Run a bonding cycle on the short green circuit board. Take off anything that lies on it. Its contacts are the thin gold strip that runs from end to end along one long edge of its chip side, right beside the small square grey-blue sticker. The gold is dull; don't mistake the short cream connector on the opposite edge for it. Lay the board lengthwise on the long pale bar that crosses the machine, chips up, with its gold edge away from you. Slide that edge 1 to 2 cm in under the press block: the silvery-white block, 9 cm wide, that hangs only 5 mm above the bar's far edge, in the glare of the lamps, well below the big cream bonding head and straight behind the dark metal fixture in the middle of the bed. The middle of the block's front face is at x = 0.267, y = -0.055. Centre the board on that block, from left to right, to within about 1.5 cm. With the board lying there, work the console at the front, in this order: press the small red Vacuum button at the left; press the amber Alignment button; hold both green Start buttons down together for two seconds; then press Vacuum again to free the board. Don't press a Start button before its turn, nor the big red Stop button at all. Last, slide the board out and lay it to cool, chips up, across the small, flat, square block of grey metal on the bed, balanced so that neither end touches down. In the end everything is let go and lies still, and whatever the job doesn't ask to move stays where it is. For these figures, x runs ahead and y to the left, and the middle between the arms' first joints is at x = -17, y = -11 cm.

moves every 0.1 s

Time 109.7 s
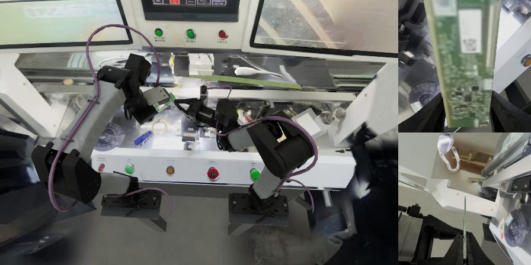C561 R478659368411494544505597524002 L455664357505597523561515422038

L501499506
R500498499 L501499505
R500498499 L500499505
R500498499 L501499505
R500498499 L501499505
R500498499 L500499505
R500498499 L500499505
R500498499 L501499505
R500498499 L501499505
R500498499 L500499505
R499498499 L500499505
R499498499 L500499505
R500498499 L501499505
R500498499 L501499505
R499498499 L500499505
R500498499 L500499505
R500498499 L500499505
R499498499 L500499505
R499498499 L500499505
R500498499 L501499505
R499498498 L500499504
R499498498 L500499504
R499498498 L500499504
R499498498501499500525 L500499504
R499498498501499500525 L500499504
R499499498500499500517 L500499502
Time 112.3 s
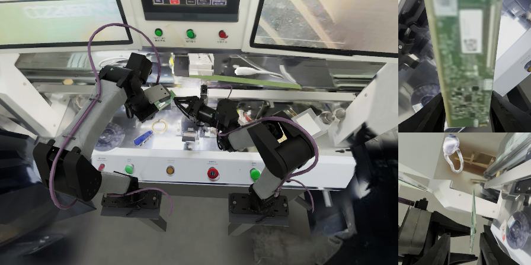C561 R478656368411492544504596527025 L456664360505597525563517424038

R499505499 L499498496
R499509500497500498500 L499498493
R499510500497500497500 L499499493
R512512495496500497500 L499499493
R525513489496500497500 L499499493
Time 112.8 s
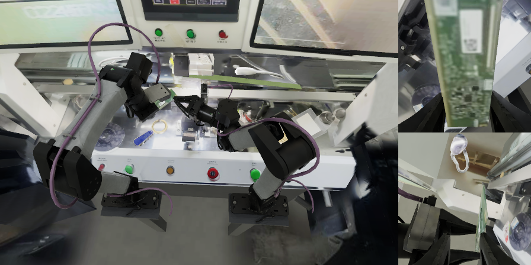C561 R479654366411489544503596529025 L456664360505596526563517425038

R538516489494504496500 L499499492498502500490
R545520494492509496500 L499499492498502500490
R538522498490509495500 L499499492498502500490
R537527502487512495500 L499499492498502501490
R540531506484515494500 L499499492498502501490
